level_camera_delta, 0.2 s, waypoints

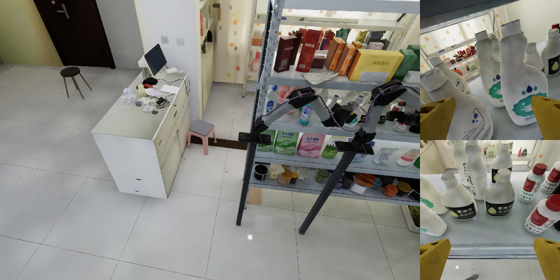R 1143 852 1108, 12 50 86, 99 0 -14, 94. L 866 860 1191, 58 4 81, 77 28 -57, 87. Camera 1031, 0 69 72, 100 0 0

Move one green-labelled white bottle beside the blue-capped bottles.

R500500500500500500501 L512505503497503500501
